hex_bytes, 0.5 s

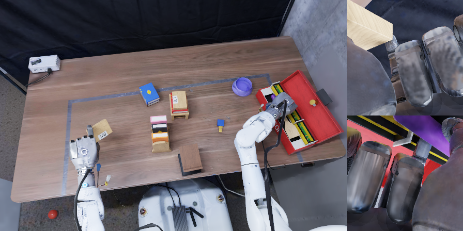R 476 954 530, 25 91 33, -90 34 -26, 16, tips -49 -152 236, -46 -177 237, -25 -147 137, -3 -149 134, 15 -155 126. L -327 873 327, -41 71 57, -34 -70 63, 59, tips -79 133 229, -81 206 228, -35 153 129, -16 156 127, 5 164 120. Camera 1038, 0 90 44, 100 0 0

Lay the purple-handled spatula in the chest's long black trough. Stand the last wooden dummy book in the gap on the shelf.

80080B805800800800FFF8008008008008008008008008008008008008008008006068C860A5EA808C05D4C800800800800800800800800800800800800800800800
